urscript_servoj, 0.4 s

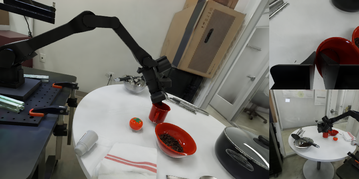R joints 4 142 110 -19 11 13, 615 10 89, 62 -14 -77, -22 -97 0, 5. Camera 273 -514 359, 31 87 -37, 93 -21 29
servoj([0.0677, 2.4817, 1.9181, -0.3391, 0.1861, 0.2289])
rq_move(241)

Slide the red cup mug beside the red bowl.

servoj([0.0677, 2.4970, 1.9128, -0.3216, 0.1868, 0.2330])
rq_move(255)
